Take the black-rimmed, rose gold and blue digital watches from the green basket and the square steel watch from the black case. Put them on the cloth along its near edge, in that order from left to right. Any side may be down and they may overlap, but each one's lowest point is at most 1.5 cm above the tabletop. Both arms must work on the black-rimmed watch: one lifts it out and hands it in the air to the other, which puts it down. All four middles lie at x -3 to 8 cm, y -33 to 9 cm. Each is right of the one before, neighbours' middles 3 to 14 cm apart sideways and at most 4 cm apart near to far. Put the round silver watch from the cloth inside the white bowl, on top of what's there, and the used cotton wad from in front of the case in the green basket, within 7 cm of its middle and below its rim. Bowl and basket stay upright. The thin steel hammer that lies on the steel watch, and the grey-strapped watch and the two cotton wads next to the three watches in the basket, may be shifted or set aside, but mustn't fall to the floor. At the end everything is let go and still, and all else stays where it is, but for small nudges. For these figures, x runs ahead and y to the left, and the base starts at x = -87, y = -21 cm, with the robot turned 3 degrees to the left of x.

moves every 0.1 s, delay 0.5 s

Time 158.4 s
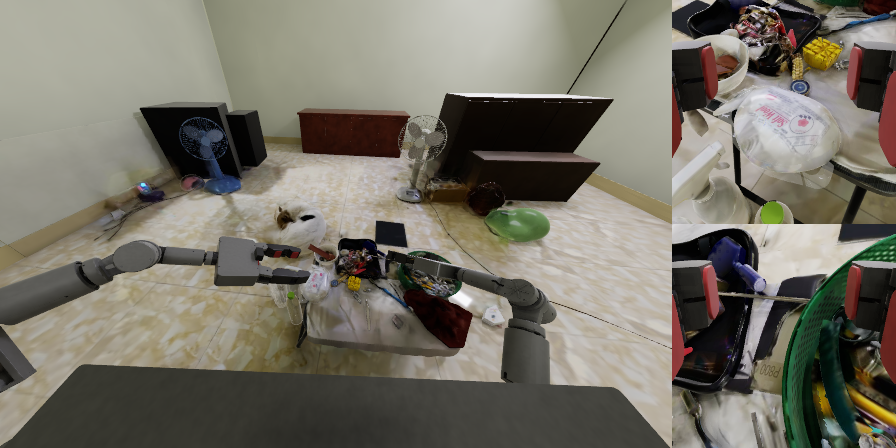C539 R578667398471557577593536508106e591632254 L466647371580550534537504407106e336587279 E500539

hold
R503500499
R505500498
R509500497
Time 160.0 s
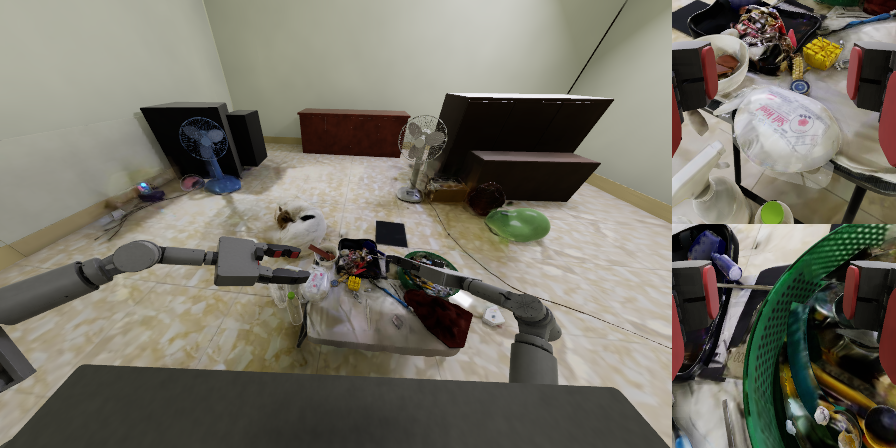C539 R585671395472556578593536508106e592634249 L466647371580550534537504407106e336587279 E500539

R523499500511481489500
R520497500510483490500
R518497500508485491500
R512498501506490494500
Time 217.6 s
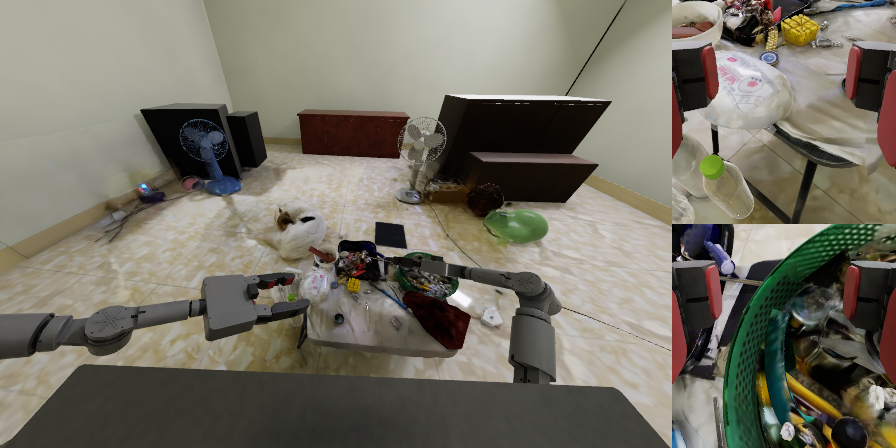C538 R586674399467564569593535512106e599628263 L465655348573550547552505415106e327572270 E500539

R494499502
R497500501
hold
R500495500
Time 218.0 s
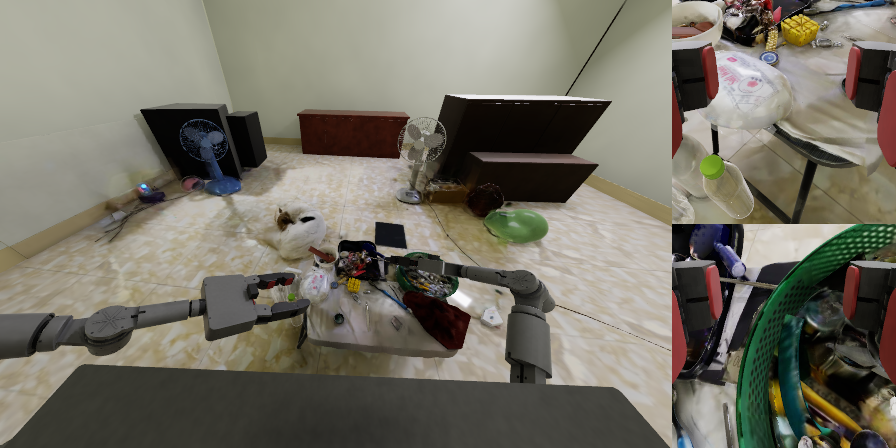C538 R583674401465563569592536514106e599628264 L465655348573550547552505415106e327572270 E500539

R500489500
R503485500502498500500
R507482500504496499500
R513490499508491497500
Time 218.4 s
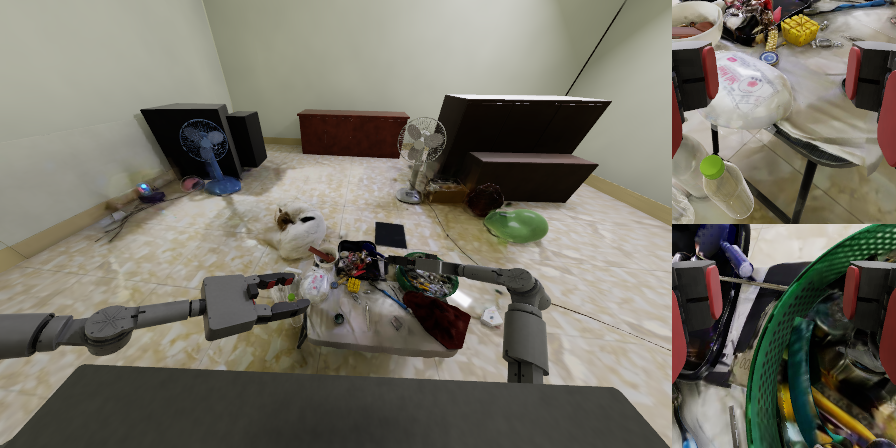C538 R581674401464564568592536515106e598627265 L465655348573550547552505415106e327572270 E500539

R517497499513487495500
R520500499515486495500e521503490
R521503497515486495500e522500495
R522501499516486495500
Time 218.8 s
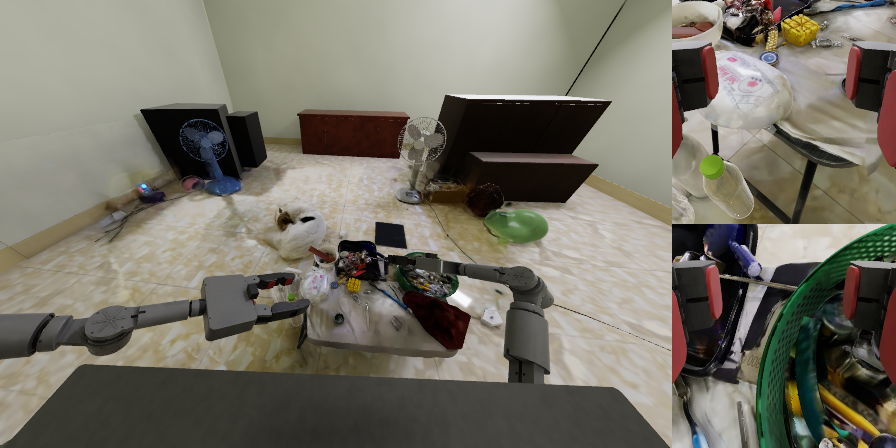C538 R580672400463563568592535518106e599627265 L465655348573550547552505415106e327572270 E500539

R521501499516485495500
R519501499513487496500
R516501499511490497500
R511498501508493498500
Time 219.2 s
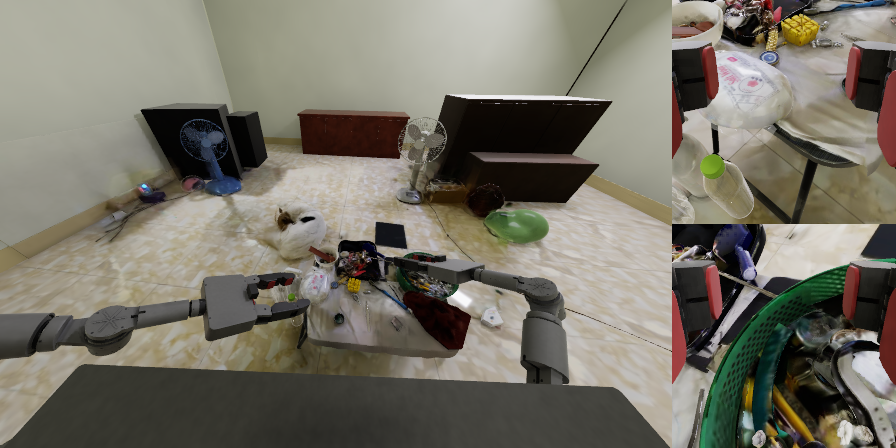C538 R587670400454554571589523541106e608628263 L465655348573550547552505415106e327572270 E500539

R506498501505496498500
R504498501502498499500
hold
hold
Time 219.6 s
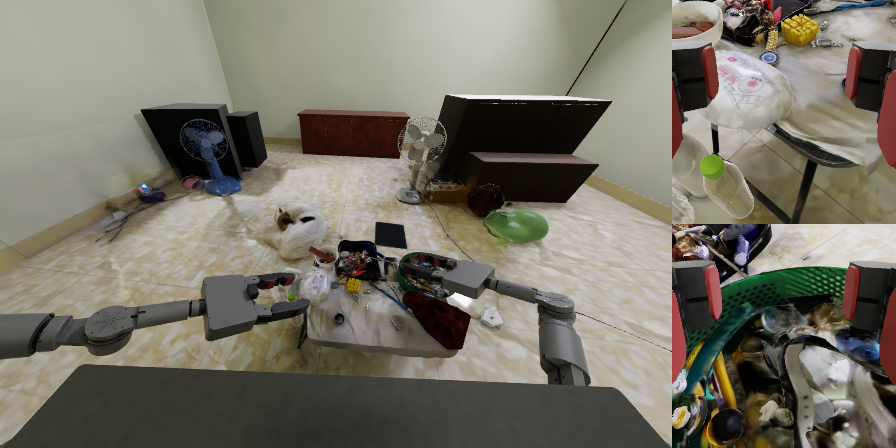C538 R595672398443543570579506561106e619625264 L465655348573550547552505415106e327572270 E500539

hold
hold
R498499499499502500500
R497498498497504501500
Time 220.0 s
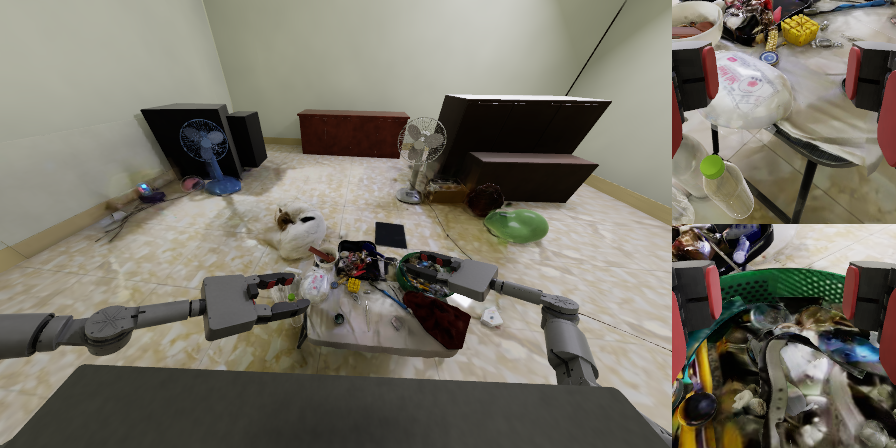C538 R598672398440540569576501565106e624622267 L465655348573550547552505415106e327572270 E500539

R493497495492508503500
R490496493489511504500
R487496492486513505500
R485496490484516505500
R484495490484517505500
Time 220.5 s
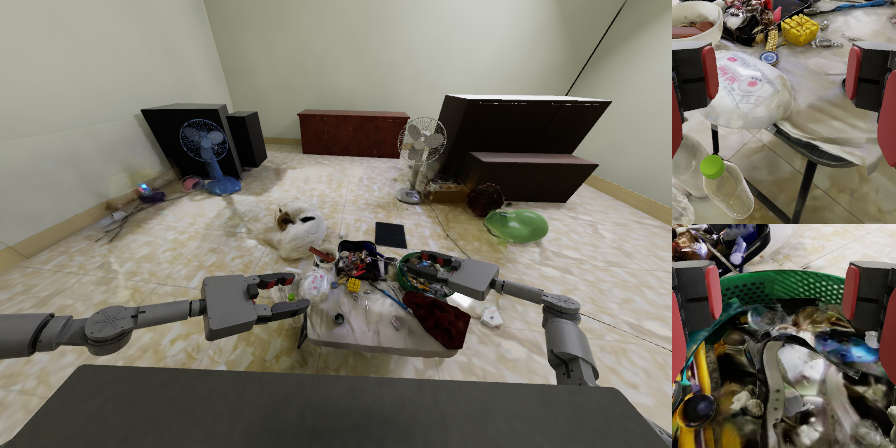C538 R598671399442541570577502563106e622623266 L465655348573550547552505415106e327572270 E500539

R484496490483516505500
R487497491485514505500
R490497492487513504500
R492497495491509503500
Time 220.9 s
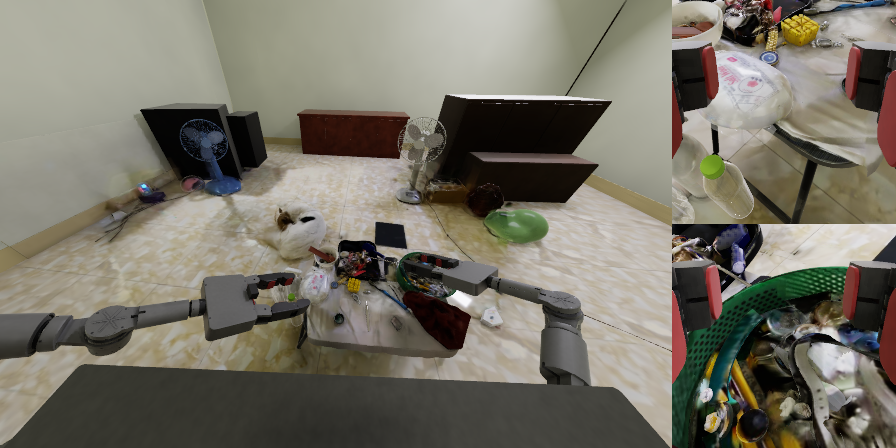C538 R594668396451549572587518547106e614628260 L465655348573550547552505415106e327572270 E500539

R495498497495505501500
R497504498498502501500
R500511499
R501512501e493500497
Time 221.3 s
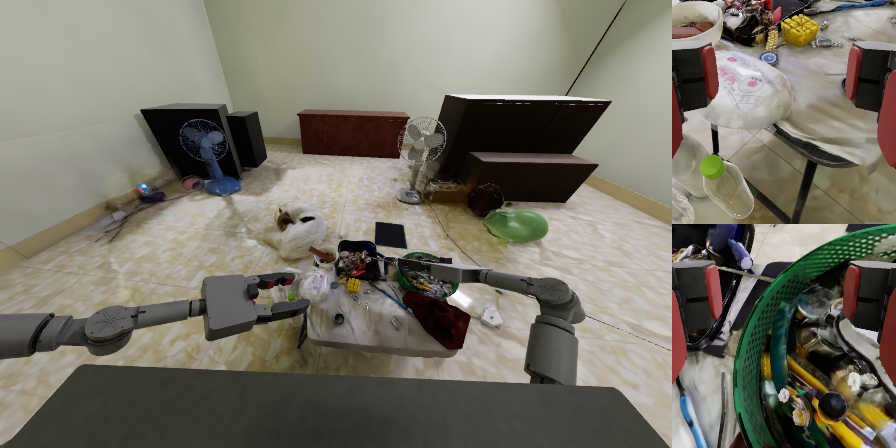C538 R588667392463562569592533520106e604630260 L465655348573550547552505415106e327572270 E500539

R500514500e492500497
R499513500
R500511500
R501506498
